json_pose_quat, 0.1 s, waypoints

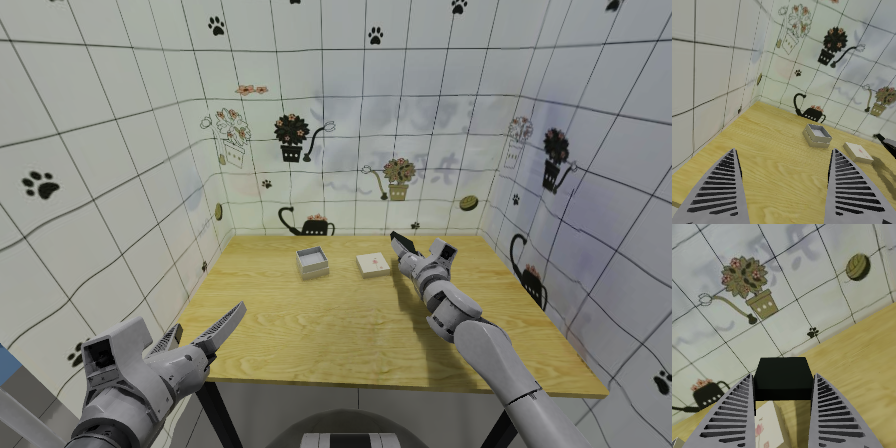R 551 -185 99, 97 3 -25, -10 -86 -49, 76. L 218 265 184, 94 2 -34, 13 -94 31, 118. Base. Camera -122 26 596, 86 0 -52, 0 -100 -1
{"right": {"position": [0.551, -0.185, 0.099], "rotation": [0.171, -0.767, 0.197, -0.586], "gripper": 0.076}, "left": {"position": [0.218, 0.265, 0.184], "rotation": [0.090, 0.808, 0.142, 0.565], "gripper": 0.118}, "base": [0.000, 0.000, 0.000]}

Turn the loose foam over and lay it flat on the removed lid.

{"right": {"position": [0.551, -0.145, 0.109], "rotation": [0.275, -0.745, 0.277, -0.541], "gripper": 0.074}, "left": {"position": [0.218, 0.265, 0.185]}, "base": [-0.001, 0.000, 0.000]}
